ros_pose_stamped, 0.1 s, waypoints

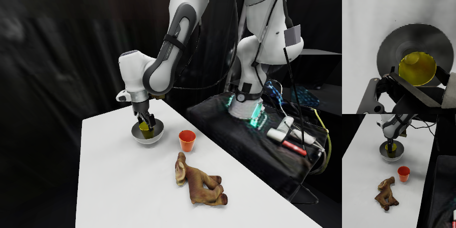R 555 -171 79, 1 0 -100, -26 97 0, 88. Camera 658 283 456, -41 -72 -57, -85 52 -5
pose: {position: {x: 0.5550, y: -0.1706, z: 0.0790}, orientation: {x: -0.131, y: 0.991, z: 0.000, w: 0.004}}
gripper: {position: 0.0880}

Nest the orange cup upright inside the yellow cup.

pose: {position: {x: 0.5142, y: -0.1222, z: 0.1190}, orientation: {x: -0.132, y: 0.991, z: 0.001, w: 0.000}}
gripper: {position: 0.0888}
